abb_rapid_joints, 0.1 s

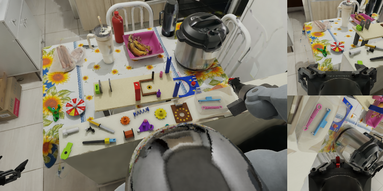R joints -67 -60 -3 139 19 -22 4, 399 -456 317, 71 -26 -65, 69 46 57, 10. L joints 143 -53 -112 -120 -52 35 52, 293 468 295, 73 -30 -61, -37 -93 2, 102. Camera 4 48 1019, 51 -13 -85, -25 -97 0
T_ROB_R: MoveAbsJ [-66.7,-60.3,-3.4,138.5,18.8,-22.4,4.4], vmax, fine, tool0;
T_ROB_R: g_MoveTo 9.6;
T_ROB_L: MoveAbsJ [143.2,-52.6,-112.4,-120.4,-51.7,34.8,52.3], vmax, fine, tool0;
T_ROB_L: g_MoveTo 101.8;

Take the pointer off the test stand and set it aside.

T_ROB_R: MoveAbsJ [-74.7,-60.0,-12.1,137.0,5.9,-29.6,11.1], vmax, fine, tool0;
T_ROB_R: g_MoveTo 0.0;
